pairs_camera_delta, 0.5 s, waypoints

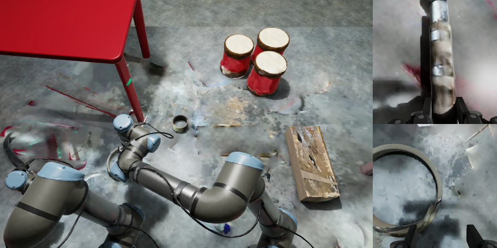R -247 154 1204, 1 50 87, 98 -17 8, 61. L -749 316 1243, -24 28 93, 66 -66 37, 32. Camera 1260, -1 -50 -87

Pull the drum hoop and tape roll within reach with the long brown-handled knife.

R: position x=+0 y=+1 z=+3 rotation rx=-0.2 ry=+0.0 rz=-0.1 grip=+1 | L: position x=+0 y=+5 z=+7 rotation rx=+0.1 ry=-0.1 rz=+0.1 grip=-26
